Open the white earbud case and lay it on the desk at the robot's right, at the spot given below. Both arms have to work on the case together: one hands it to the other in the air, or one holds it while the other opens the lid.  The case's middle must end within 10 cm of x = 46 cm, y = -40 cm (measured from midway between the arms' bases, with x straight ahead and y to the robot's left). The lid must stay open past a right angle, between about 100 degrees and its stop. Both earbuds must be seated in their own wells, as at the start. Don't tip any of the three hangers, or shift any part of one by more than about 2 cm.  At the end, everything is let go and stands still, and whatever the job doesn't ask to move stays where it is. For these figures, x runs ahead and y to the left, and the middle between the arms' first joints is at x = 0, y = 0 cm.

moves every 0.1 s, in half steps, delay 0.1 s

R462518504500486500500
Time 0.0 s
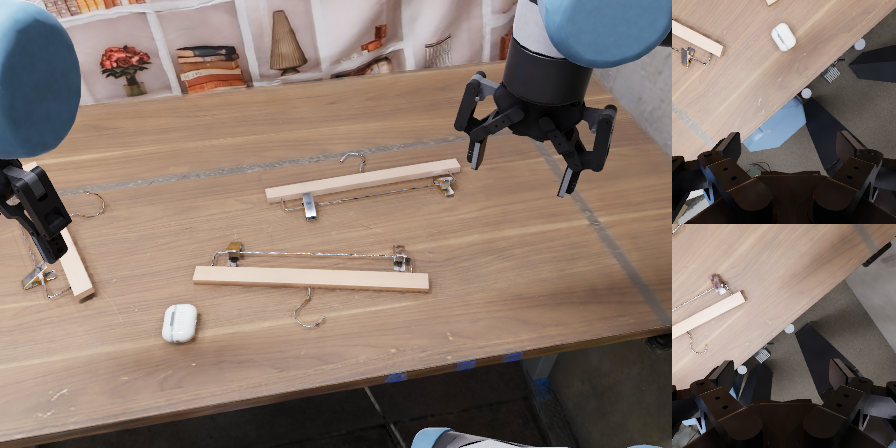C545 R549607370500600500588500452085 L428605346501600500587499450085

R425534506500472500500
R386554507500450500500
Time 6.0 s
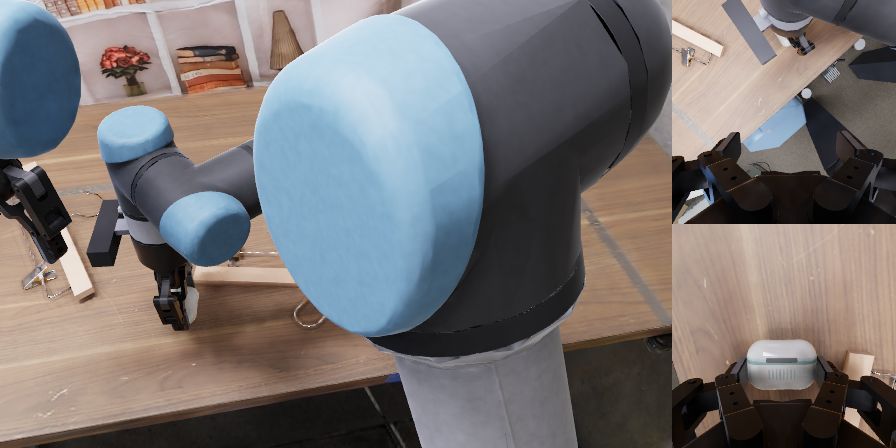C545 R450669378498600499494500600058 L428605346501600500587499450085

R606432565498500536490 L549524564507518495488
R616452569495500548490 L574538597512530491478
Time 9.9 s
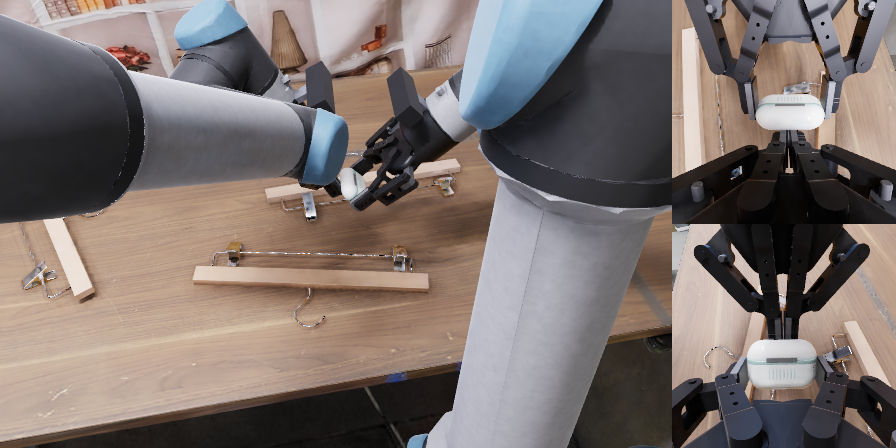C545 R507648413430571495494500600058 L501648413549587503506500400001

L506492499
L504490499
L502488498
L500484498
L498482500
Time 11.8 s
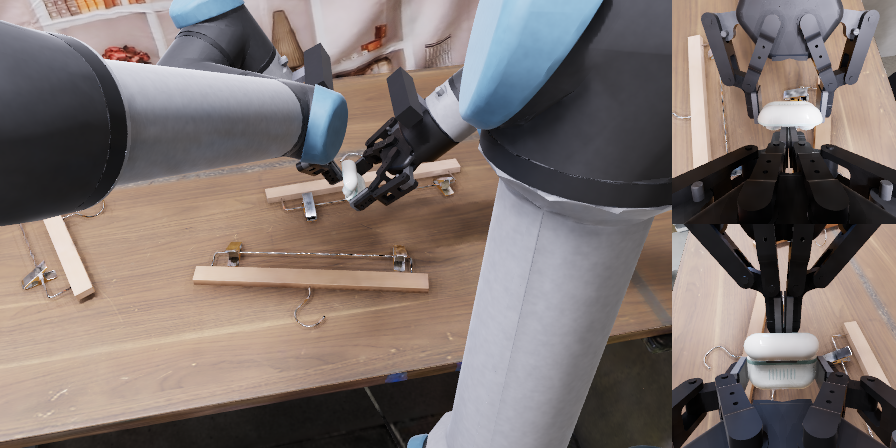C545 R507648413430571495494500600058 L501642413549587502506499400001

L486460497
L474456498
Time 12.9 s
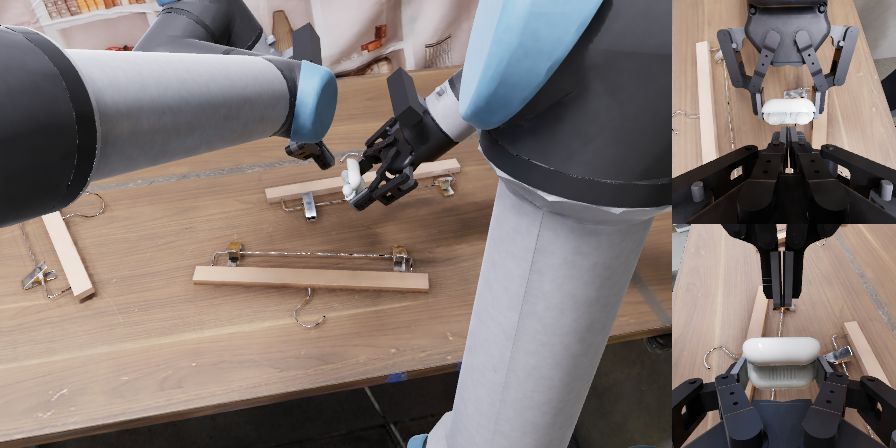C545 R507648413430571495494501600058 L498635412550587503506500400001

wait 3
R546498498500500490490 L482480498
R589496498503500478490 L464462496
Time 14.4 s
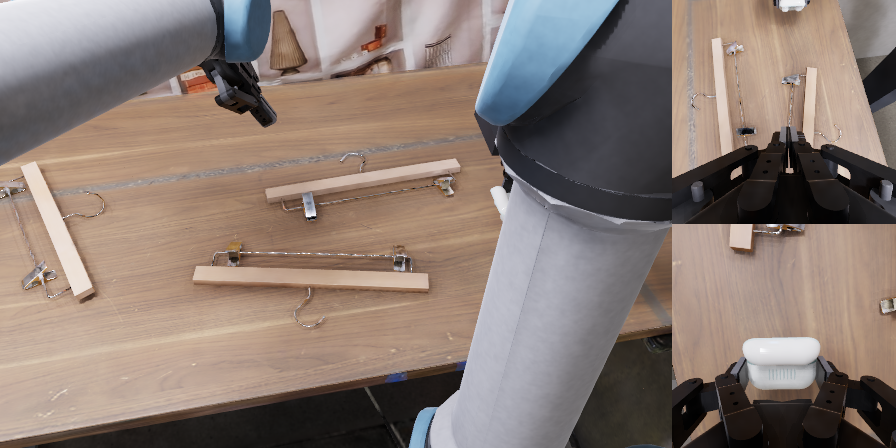C545 R571662412500600500491500600058 L478614410550587503506500400001

R537588500 L496492501
R520572501 L498496502
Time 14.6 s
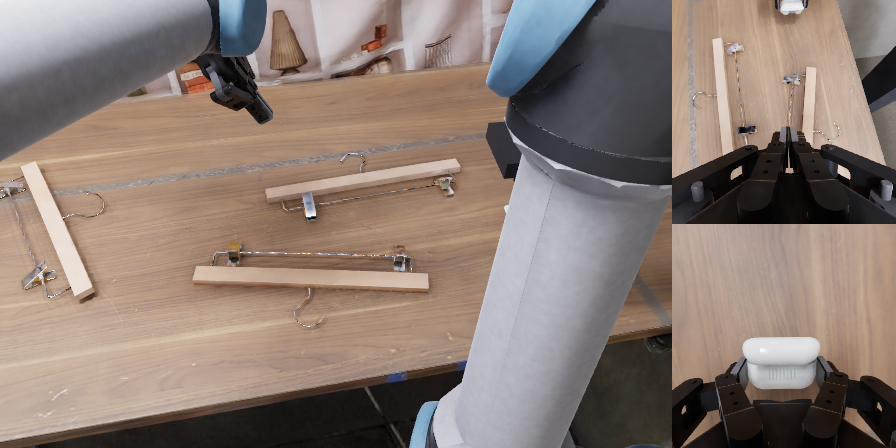C545 R575671412500600499491501600058 L478613410550587503506500400001

R508548502
R504538501
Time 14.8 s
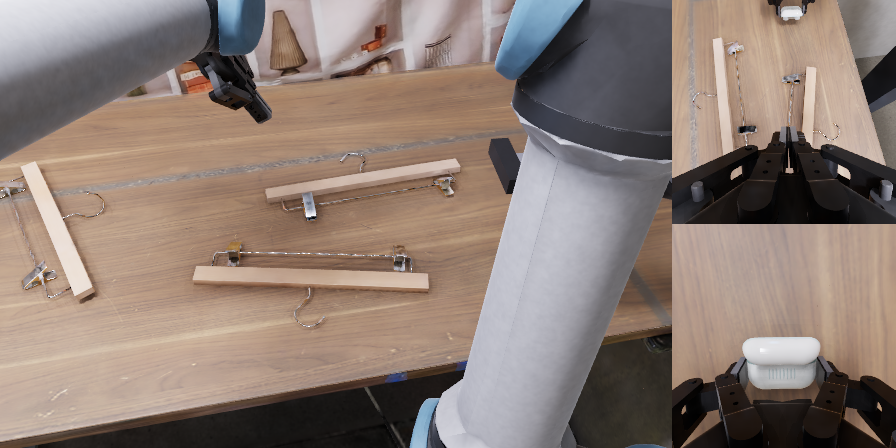C545 R576675412500600499491501600058 L478613410550587503506500400001

R502526500
R502520500
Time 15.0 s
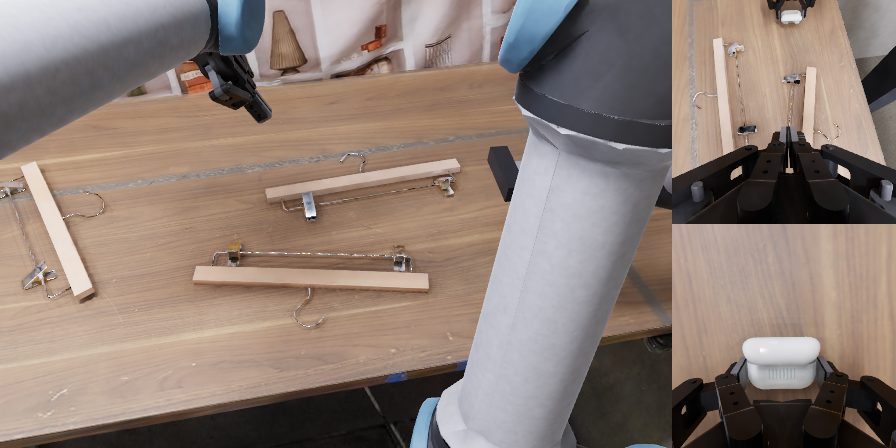C545 R576678412500600499491501600058 L478613410550587503506500400001

R502512500
R502510500
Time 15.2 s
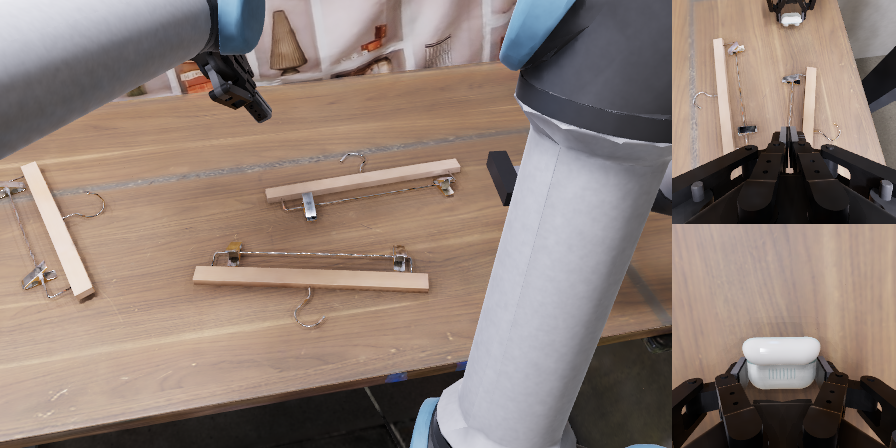C545 R576679412500600499491501600058 L478613410550587503506500400001

R502506500
hold
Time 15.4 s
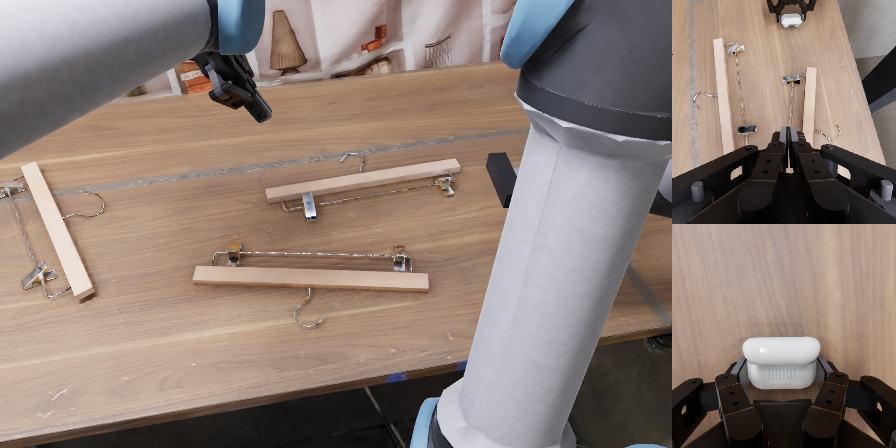C545 R576680412500600499491501600058 L478613410550587503506500400001

hold
hold
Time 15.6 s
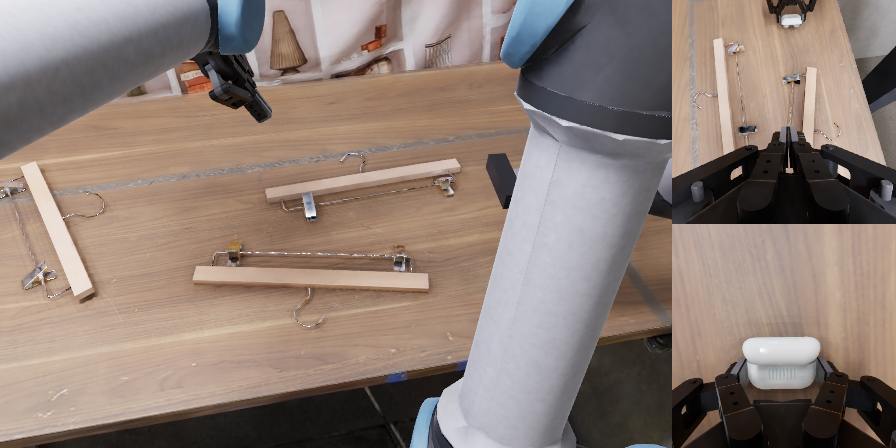C545 R576680412500600499491501600058 L478613410550587503506500400001

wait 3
R500498500502500500516
R500498500500500500516
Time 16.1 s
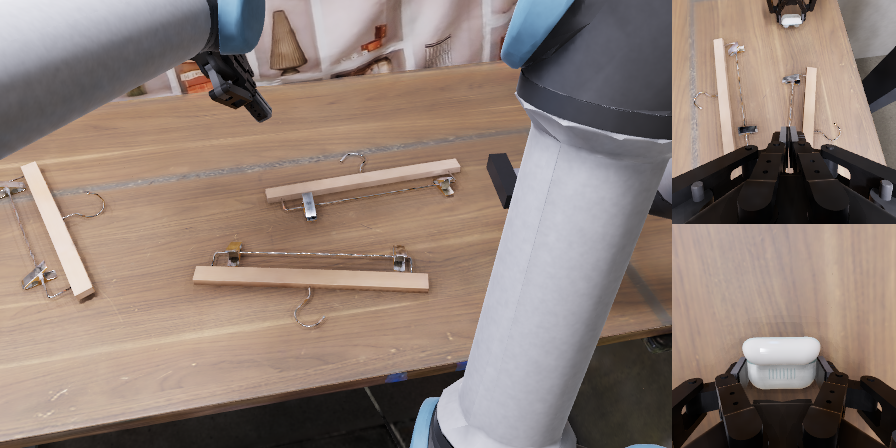C545 R576680412500600499491501600058 L478613410550587503506500400001

R500496500500500500516
R500494500500500498512
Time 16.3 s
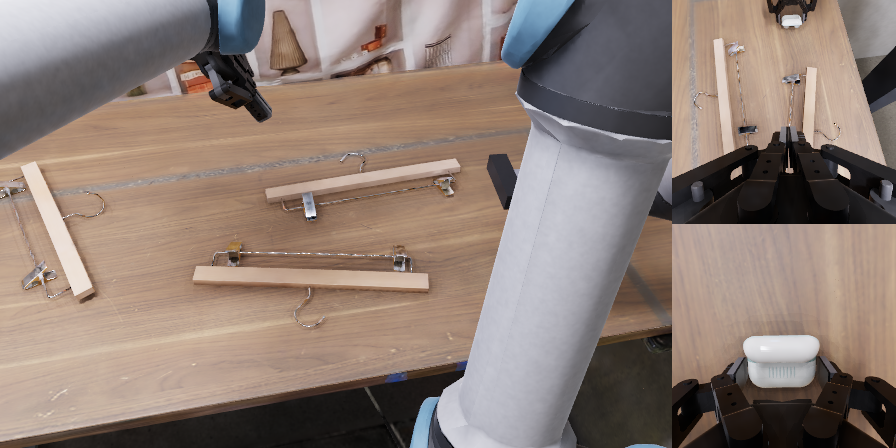C545 R576680412500600499491501600068 L478613410550587503506500400001

R500472500
R500448500
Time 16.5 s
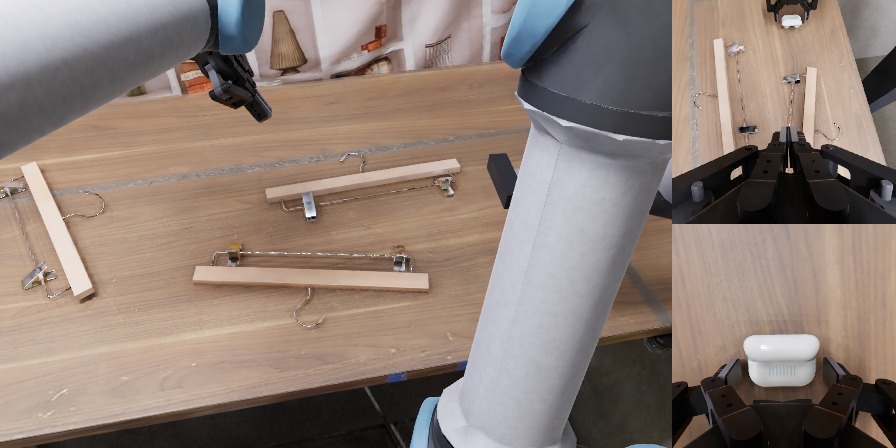C545 R576680412500600499491501600074 L478613410550587503506500400001

R500416502
R499402504
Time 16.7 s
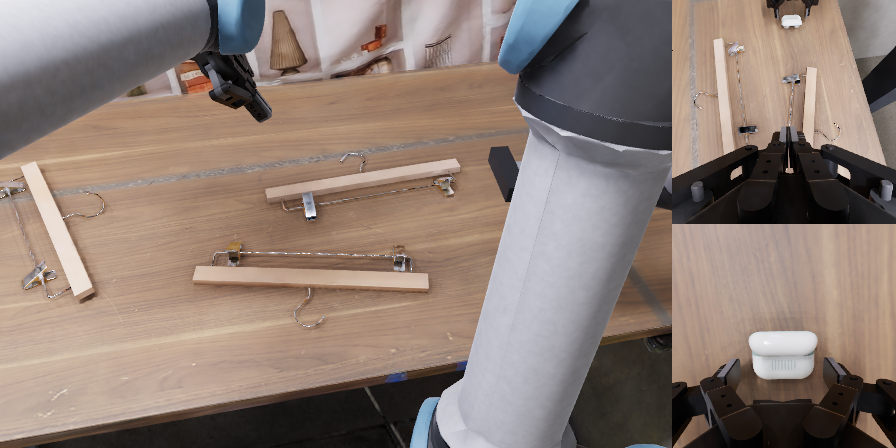C545 R576673411500600499491501600074 L478613410550587503506500400001

R499402504
R499412504
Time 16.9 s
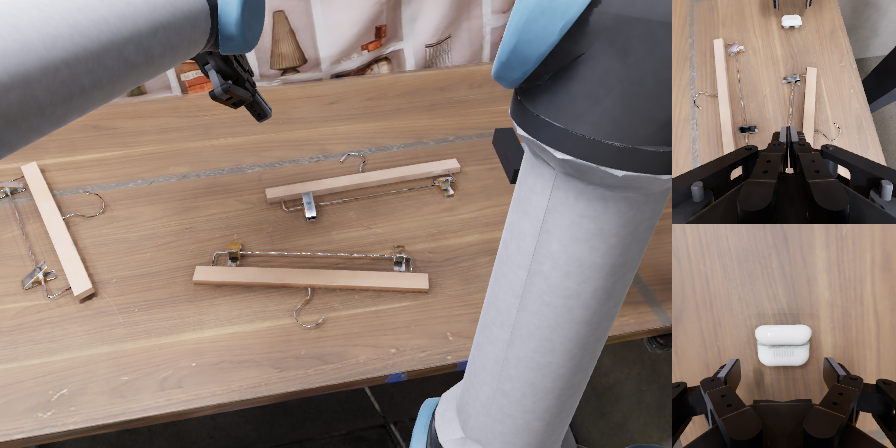C545 R576667411500600499491501600074 L478613410550587503506500400001

R500436502
R499454504
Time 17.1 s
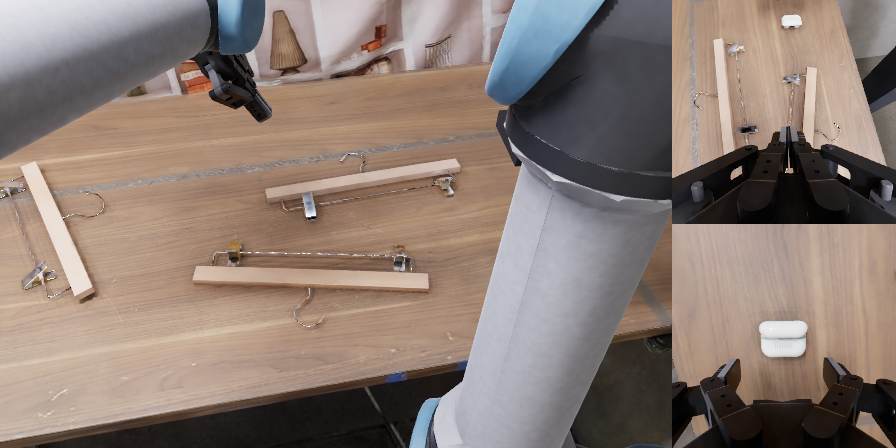C545 R576660411500600499491501600074 L478613410550587503506500400001

R500478502
R501488504
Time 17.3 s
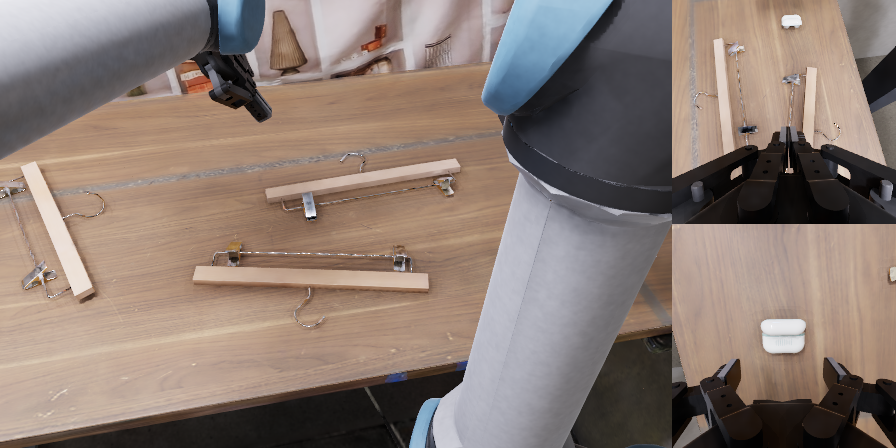C545 R576657411500600499491501600074 L478613410550587503506500400001

R500494502
R500494502
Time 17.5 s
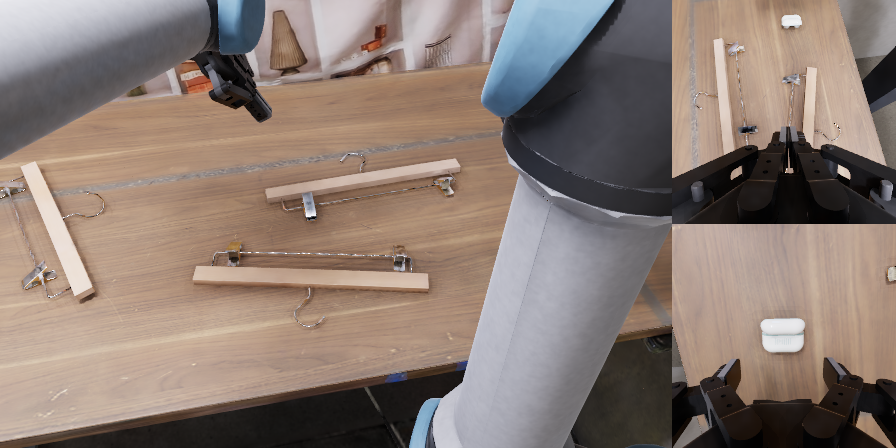C545 R576656412500600499491501600074 L478613410550587503506500400001

R500494502
R500496502
R500496502
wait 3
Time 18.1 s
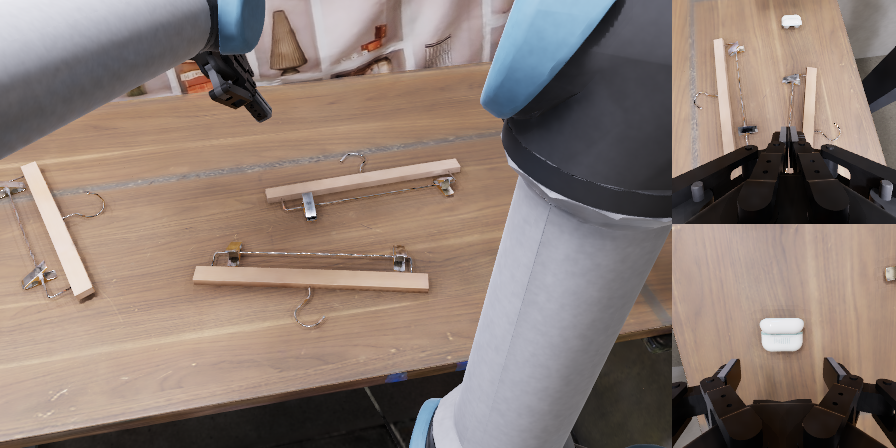C545 R576656412500600500491500600074 L478613410550587503506500400001

hold
hold
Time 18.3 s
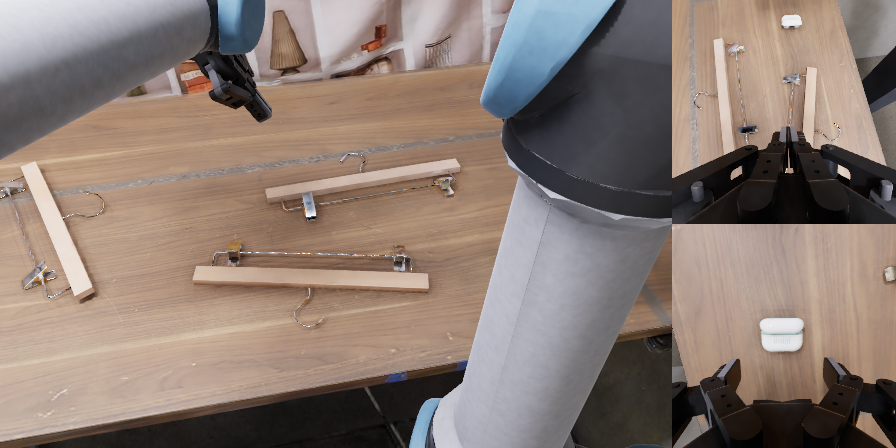C545 R576656412500600500491500600074 L478613410550587503506500400001

hold
hold
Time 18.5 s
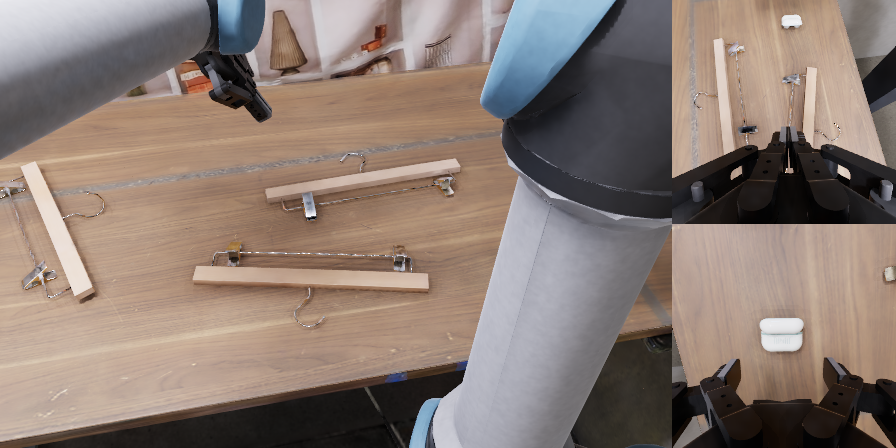C545 R576655412500600500491500600074 L478613410550587503506500400001

hold
hold
